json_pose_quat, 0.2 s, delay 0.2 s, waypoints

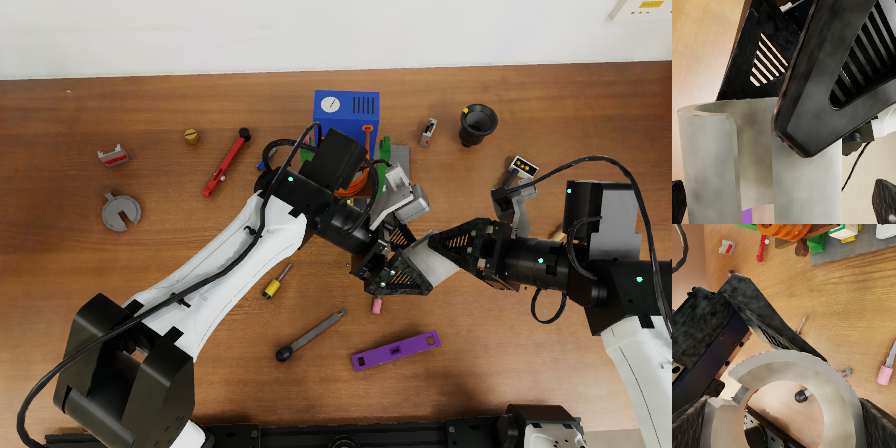R 252 -130 232, 36 74 -56, -3 -59 -80, 65. L 233 -92 214, -39 -85 -37, -77 7 64, 94. Camera 70 30 787, 37 -2 -93, -3 -100 1
{"right": {"position": [0.252, -0.130, 0.232], "rotation": [0.440, -0.879, 0.097, -0.158], "gripper": 0.065}, "left": {"position": [0.233, -0.092, 0.214], "rotation": [0.551, 0.672, -0.483, 0.108], "gripper": 0.094}}

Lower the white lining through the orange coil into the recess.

{"right": {"position": [0.252, -0.130, 0.233], "rotation": [0.441, -0.878, 0.098, -0.157], "gripper": 0.024}, "left": {"position": [0.235, -0.094, 0.207], "rotation": [0.537, 0.687, -0.478, 0.104], "gripper": 0.095}}
